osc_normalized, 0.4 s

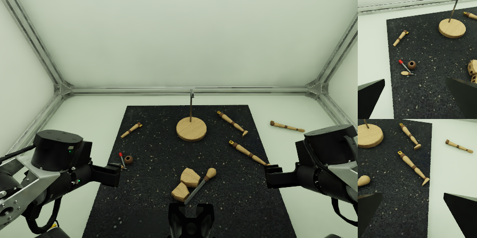R 194 -247 163, 59 5 -80, 11 -99 2, 88. L 201 230 172, 68 -11 -72, -19 -98 -3, 88. Camera -44 9 591, 70 4 -71, 3 -100 -3

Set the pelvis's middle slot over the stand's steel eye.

[-0.080, 0.075, -0.005, -0.010, 0.378, -0.015, -1.00, -0.079, -0.130, -0.033, 0.064, 0.355, -0.101, -1.00]
